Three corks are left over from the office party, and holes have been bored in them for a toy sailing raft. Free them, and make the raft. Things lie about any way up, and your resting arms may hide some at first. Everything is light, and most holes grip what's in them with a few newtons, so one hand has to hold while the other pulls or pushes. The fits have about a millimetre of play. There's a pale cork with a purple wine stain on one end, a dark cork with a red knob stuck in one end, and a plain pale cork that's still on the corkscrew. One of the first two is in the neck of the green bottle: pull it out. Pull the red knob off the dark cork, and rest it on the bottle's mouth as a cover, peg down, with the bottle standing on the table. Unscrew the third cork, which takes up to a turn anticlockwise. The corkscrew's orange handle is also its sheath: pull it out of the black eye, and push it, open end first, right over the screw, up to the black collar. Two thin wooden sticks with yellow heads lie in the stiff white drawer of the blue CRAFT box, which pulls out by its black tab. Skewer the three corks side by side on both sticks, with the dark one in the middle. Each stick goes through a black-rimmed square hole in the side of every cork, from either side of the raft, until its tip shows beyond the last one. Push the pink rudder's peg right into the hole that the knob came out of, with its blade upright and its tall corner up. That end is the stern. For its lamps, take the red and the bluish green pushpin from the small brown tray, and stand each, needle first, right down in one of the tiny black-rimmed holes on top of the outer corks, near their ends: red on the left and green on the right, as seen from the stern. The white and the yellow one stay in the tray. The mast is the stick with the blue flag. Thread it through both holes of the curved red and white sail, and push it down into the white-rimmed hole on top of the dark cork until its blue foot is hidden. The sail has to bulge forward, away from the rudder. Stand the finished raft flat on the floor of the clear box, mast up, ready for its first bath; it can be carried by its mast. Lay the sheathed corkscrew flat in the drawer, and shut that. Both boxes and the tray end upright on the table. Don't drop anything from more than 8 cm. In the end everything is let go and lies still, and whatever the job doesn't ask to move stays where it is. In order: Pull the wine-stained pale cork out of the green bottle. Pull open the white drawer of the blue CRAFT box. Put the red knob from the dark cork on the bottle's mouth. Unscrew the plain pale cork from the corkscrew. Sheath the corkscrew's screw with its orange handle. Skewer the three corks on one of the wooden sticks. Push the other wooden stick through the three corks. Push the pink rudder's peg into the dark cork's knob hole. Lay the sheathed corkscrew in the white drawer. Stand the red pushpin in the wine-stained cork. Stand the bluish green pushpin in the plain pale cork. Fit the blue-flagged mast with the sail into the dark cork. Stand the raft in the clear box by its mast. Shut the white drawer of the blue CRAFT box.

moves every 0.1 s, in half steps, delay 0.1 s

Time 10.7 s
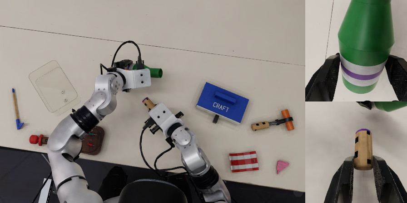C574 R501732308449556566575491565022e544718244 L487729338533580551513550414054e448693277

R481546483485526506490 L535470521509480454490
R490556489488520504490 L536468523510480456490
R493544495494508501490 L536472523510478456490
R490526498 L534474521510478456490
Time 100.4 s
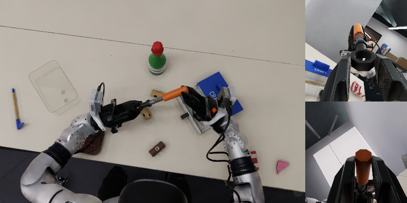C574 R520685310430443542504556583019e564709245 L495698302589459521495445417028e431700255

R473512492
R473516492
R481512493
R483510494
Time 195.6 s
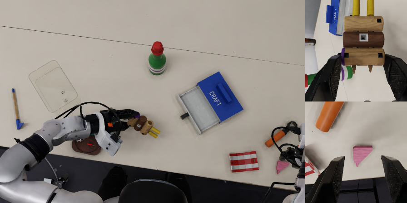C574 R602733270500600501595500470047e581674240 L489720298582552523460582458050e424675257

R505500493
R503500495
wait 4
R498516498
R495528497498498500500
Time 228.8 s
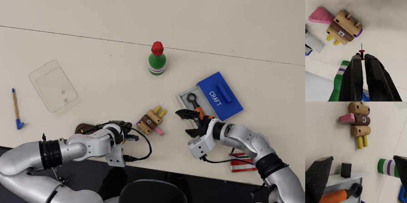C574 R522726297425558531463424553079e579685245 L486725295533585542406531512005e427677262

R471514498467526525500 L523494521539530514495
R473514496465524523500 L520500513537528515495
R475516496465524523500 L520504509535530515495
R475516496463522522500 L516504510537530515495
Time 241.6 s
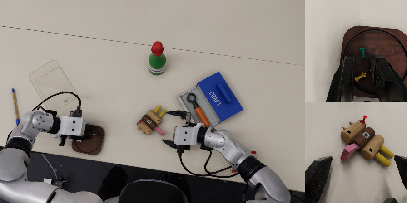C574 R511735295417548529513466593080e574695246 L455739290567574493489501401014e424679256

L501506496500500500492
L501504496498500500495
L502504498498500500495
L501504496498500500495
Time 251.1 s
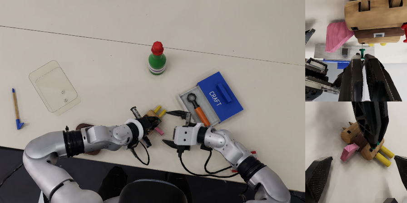C574 R511735295417548529513466593080e574695246 L507733300563567540445502583005e436688270

L500516500e503494506
L500510500e503492506
L498508498
L496506499
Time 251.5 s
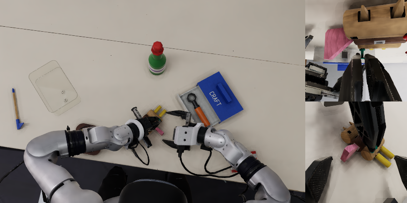C574 R511735295417548529513466593080e574695246 L508735300563566540445502584005e436688271

L496506499
L496506499
L496506499
L496506499
L496506499
L498506498
L498506498
L498504498
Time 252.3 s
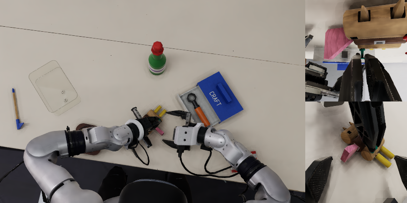C574 R511735295417548529513466593080e574695246 L508735300564566540445502584005e436688271

L499504496
L500504498
L500504498
L499504496
L499504496
L499504496
L499504496
R502476500499500494500 L499504496500500500514
R504452499499500490500 L499504496500500500511
R515448492493498479500 L484478488500500500507
R524460482487498470500 L471450484
R546474471484500462500 L469446482496490501500
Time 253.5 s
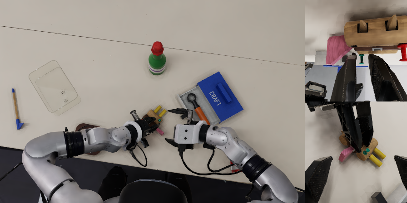C574 R513728295422556528509466594080e577689246 L504736299561568540445501583015e435687270

R563482464482500462500 L480450489492480499500
R548490473488500473500 L491466493492482499500
R545492473491498479500 L478472499492480501500
R556492469491500477500 L464474501490478503500
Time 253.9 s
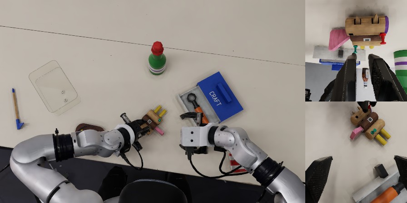C574 R523725290435572522502473596080e580679244 L499731296555572542437504577015e431681267

R564490470492500475500 L460476502490478503500
R564492468490500475495 L454478503490478503506
R566496466490498475495 L446478504490478503506
R574498467492500473500 L438478505490476503500
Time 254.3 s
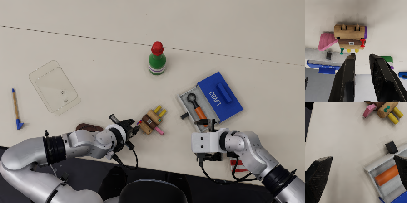C574 R534724284446583517498479598078e582672238 L489729296544578543426504567019e428676264

R572500469494498473500 L436480503490478501500
R574504467492498471500 L432482504490478501500
R572508465490498471500 L430484504490478503500
R551508476493500481500 L456488506494484501500
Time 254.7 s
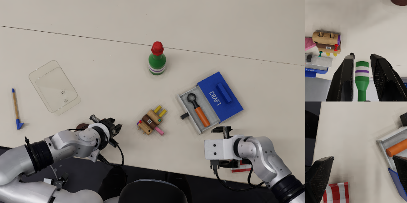C574 R546723278460591513494483598076e582666232 L475727297534584543417505556020e424668257

R547512477493500481500 L455490507494486501500
R553514476493500477500 L443490509494484501500
R567514472490500471500 L419488512493478505500
R545512479493500479500 L451490509496486501500
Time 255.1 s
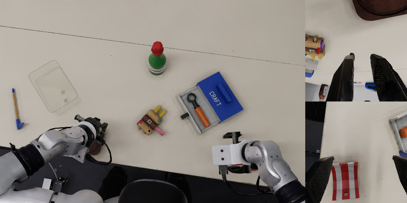C574 R555725274472595510492488599076e581664229 L464726297527587542412505547020e423663251

R540514482493502479500 L449492508494486503505
R540518482492502475500 L439494509494482503505
R547520479489502469500 L417494510493478507500
R536516485493502479500 L443494511496484503500
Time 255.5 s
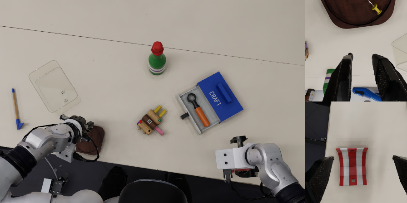C574 R561727271484599506490493599076e581663228 L454726297520590539408504539025e423660248

R525520490493502483500 L443494511497486505500
R519526493493504483500 L431494510495484505500
R519532493493504479500 L413494511493478509500
R519522493495504482500 L437494511497484507500
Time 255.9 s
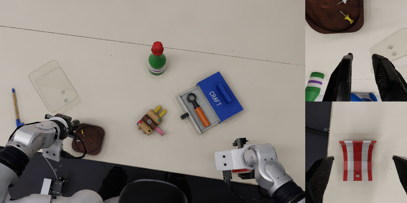C574 R563730270494600502489497599076e582665230 L443726298515592536405504530025e423659246

R518512495496502488500 L437496511497484507500
R514504496499502494500 L427496511495482507500
R510504497 L411496513493478509500
R510504497 L437496511497484507500
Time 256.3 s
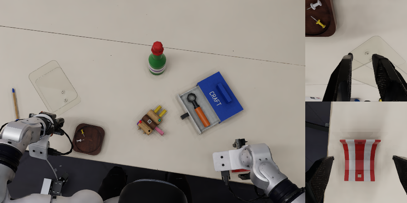C574 R564732269499600501489499599076e582666231 L431726298508595531402501520025e423659247

R510504497 L437496511497482507505
R508502499 L429496513495480509505
R506502499 L413496513494474511500
R504502499 L409496514492472511500
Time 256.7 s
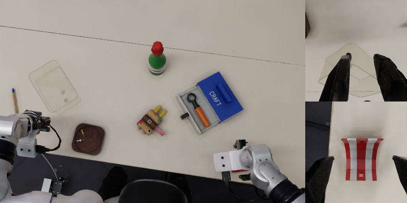C574 R565732269499600500489500599076e582666231 L420728298501597525400498509029e423661250

R502500500 L415498513492472511500
L421496510494472513500
L432498508494472513500
L446500506494476511500
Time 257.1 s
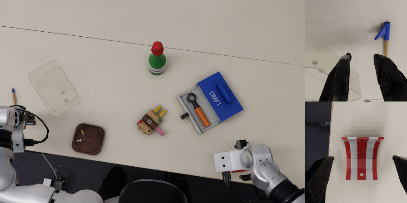C574 R565732269500600500489500599076e582666231 L408729300492598518400493495029e424666256

L454502505494478511500
L456498501494480511500
L472496502497488507500
L476498502499490506500
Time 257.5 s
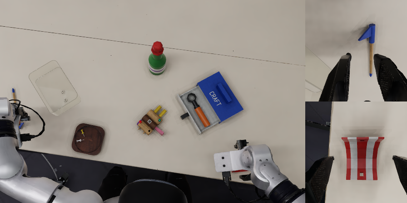C574 R565732269500600500489500599076e582666231 L403730300487599511402488484029e426669262

L480504501499490506500
L482508505499490506500
L483506507499490506500
L481504505499490508500e515500522
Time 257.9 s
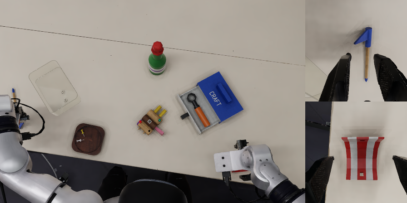C574 R565732269500600500489500599076e582666231 L401733300484599507403486480029e428671265

L482502505501492506500e513494516
L486498504503496504500
L488498500
L492496503
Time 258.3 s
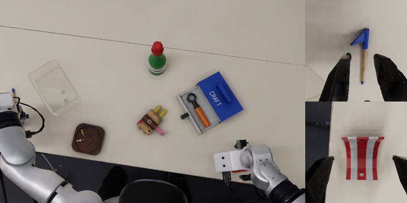C574 R565732269500600500489500599076e582666231 L400734300482598504404484476029e430671267

L493494509
L493494509506500501500
L493494505
L497496505
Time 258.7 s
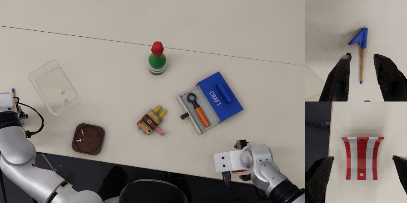C574 R565732269500600500489500599076e582666231 L399733300482598505404484476029e430671267

hold
hold
hold
hold
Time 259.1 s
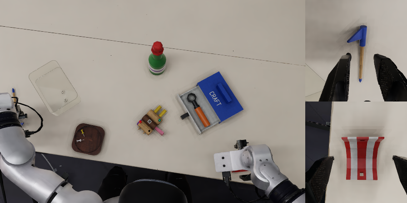C574 R565732269500600500489500599076e582667231 L399733301482598506404484476029e430672267

R498516500 L496516501
R496528499 L492528501
R497534496 L486530500500498502500
R499530496 L486524500501496504493
R501526496 L486518498501496504493
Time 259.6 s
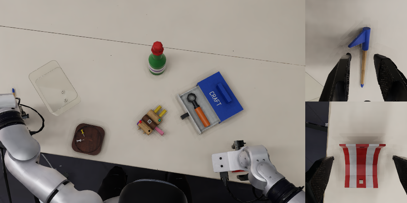C574 R564736269499600501489499599076e582668232 L398737301482598507404484476028e432675269

R501522496 L488516498500498502495
R501520496 L485514496
R499520496 L485514494
R499520494 L483512494
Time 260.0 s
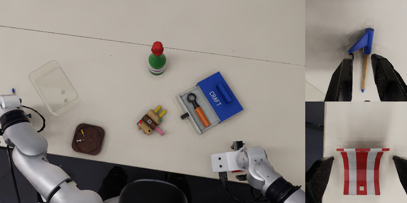C574 R564739269500600501490499599076e582670233 L398741302482598508404485475022e434679271

R499516494 L485508494
R499512496 L487506494
R499508496 L489504494
R501506496 L491504491494498503500
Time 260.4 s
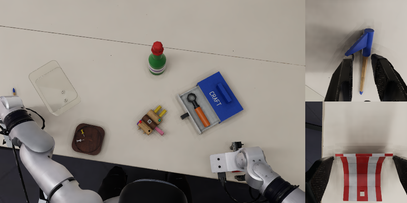C574 R564741269500600501490499599076e582672234 L397742303483598509404486474022e436682273

R501506496500498498460 L493504491494498503477
R501506496500498498460 L493504491494498503477
R499504496498498498460 L493502493494498503490
R499504496498498500460 L495502495496498501495
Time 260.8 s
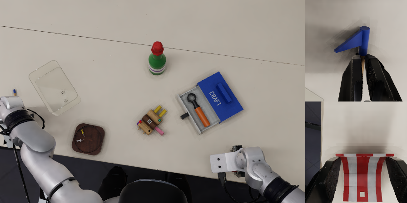C574 R564741269500600501489499599055e582672234 L397742302482598509405484474006e437683273

R499504496498500500460 L495502497496498501495
R499504496498500500460 L498502498498500498495
R499504496
R499504496
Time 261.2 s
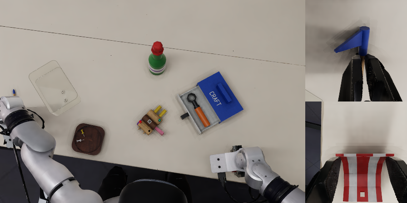C574 R564741269501600501489499599055e582672234 L396742302481598508405484474006e437683273

R497504496
R497504494
R497504496
R499504496
R499504496
R499504496
R499504496
R499504496
R499504496
R497504496
R497504496
R499504496 L500502498500500500514
R497504496 L500502498500500500514
R497504496 L502502498500500500510
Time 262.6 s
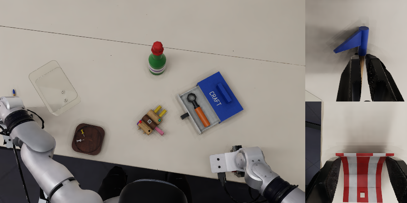C574 R564741269501600501489499599055e582672234 L396742302480598508405483474012e437683273

R499504496 L506502501
R499504496 L506502501
R497504496 L506502501
R499502496 L506502501
R499502496 L506502501
R497504496 L507502495
R499504496 L509502491
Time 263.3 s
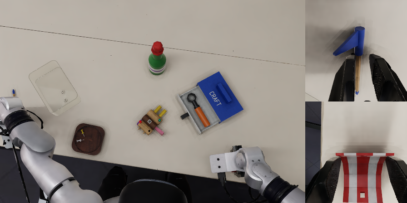C574 R564741269501600501489499599055e582672234 L395742302479597508405482474017e436682272

R499502496 L508502489
R499502496 L511502490
R499502496 L518504501
R499502496 L521502519505504495500
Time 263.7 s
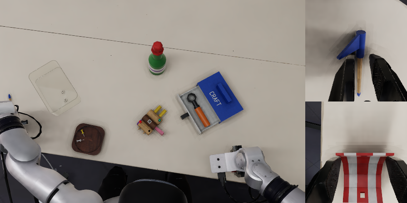C574 R564741269501600501489499599055e582672234 L394742297477597505406479474018e430678268

R499502496 L517502518505502493500
R499502496 L517502518507502493500
R499502496 L517502518507504493500
R499502496 L517502518505504493500
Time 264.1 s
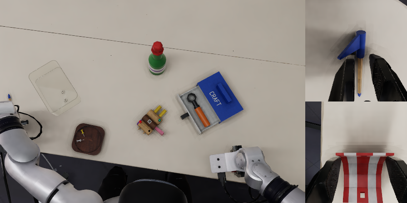C574 R564741269501600501489499599055e582672234 L394742297477597504406478474018e430677267

R499504496 L517502518505502493500
R499502496 L517502518505502495500
R499502496 L517502518505504495500
R499502496 L517502518507504495500
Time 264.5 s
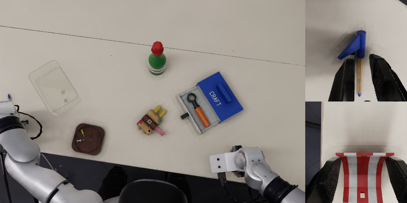C574 R564742269501600501489499599055e582672234 L394742297477597504406478474018e430678267

R499502496 L517502518507504493500
R499502496 L517502518507502493500
R499502496 L517502518505502493500
R499502496 L517502518505504493500
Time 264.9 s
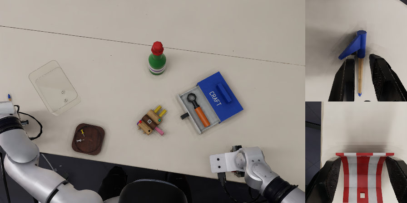C574 R564742269501600501489499599055e582672234 L394742297477597505406479473018e430677267

R499502496 L515502516505504495500
R499502496 L515502516505504495500
R499502496 L513502516505504495500
R499502496 L512502514505502495500
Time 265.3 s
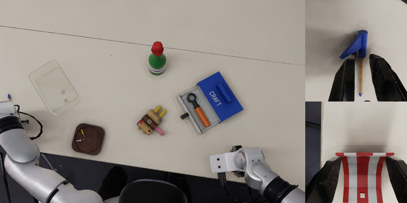C574 R564742269501600501489499599055e582672234 L394742297477597505406479474018e430677267

R499502496 L514502514505502495500
R499502496 L514502514503504495500
R499502496 L512502514505504495500
R499502496 L512502514505504495500
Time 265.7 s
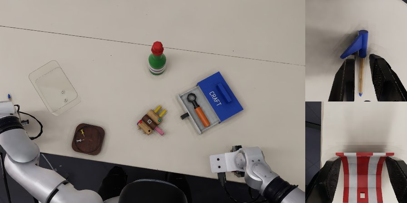C574 R564742269501600501489499599055e582672234 L394742297477597505406479473018e430677267

R499502496 L513502516505504495500
R499502496 L512502514505502495500
R499502496 L512502514505502495500
R499502496 L512502514504504497500
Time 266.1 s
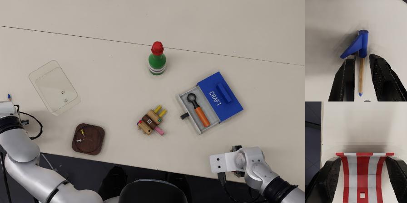C574 R564742269501600501489499599055e582672234 L394742297478597505406480473018e430677267

R499502496 L512502514504504497500
R499502496 L512500514504504497509
R499502496 L512498514505502495509
R499502496 L514496514505502495506
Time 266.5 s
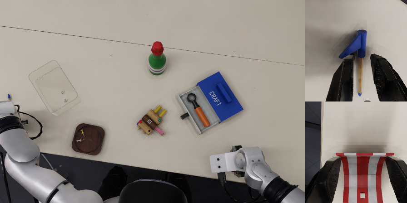C574 R564742269501600501489499599055e582672234 L394742297477597505406479473023e430677267

R499502496 L515494516505504495500
R499502496 L515494516505502495500
R499502496 L508494513506502497500
R499502496 L506494511
